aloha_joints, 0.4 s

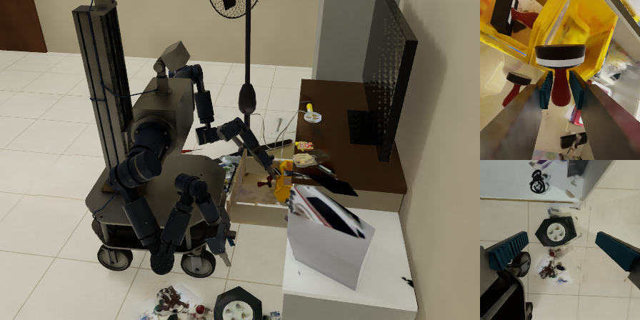R joints 121 -66 60 133 33 -127 -130, 318 -429 459, 33 0 -94, -1 -100 0, 92. L joints -102 -106 153 -105 23 101 -82, 451 119 414, 54 -12 -83, 34 -87 35, 22. Camera 473 -1494 1605, -9 82 -56, 99 11 0
[-1.773, -1.847, 2.678, -1.828, 0.400, 1.767, -1.435, 0.24, 2.110, -1.155, 1.042, 2.323, 0.584, -2.213, -2.261, 1.00]

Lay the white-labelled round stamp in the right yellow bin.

[-1.718, -1.876, 2.664, -1.802, 0.484, 1.669, -1.405, 0.00, 2.110, -1.155, 1.042, 2.323, 0.584, -2.213, -2.261, 1.00]
